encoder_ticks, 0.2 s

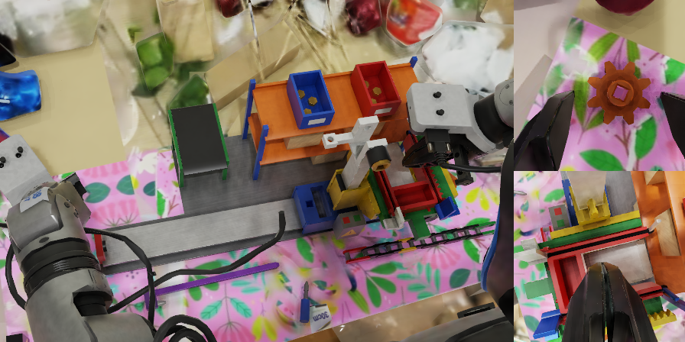R joints -42 -65 36 -17 30 44 48, 258 -125 125, 13 49 -86, 97 -26 0, 0. L joints -45 43 -10 44 -59 48 23, 350 302 23, 47 19 -86, 39 -92 1, 64. Camera 20 194 715, 40 -21 -89, -28 -95 10
1568,1312,2461,1852,2389,2551,2599,0,1539,2534,1935,2547,1380,2590,2315,64

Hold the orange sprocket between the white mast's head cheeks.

1568,1312,2461,1852,2389,2551,2599,0,1513,2522,1913,2604,1407,2564,2280,65
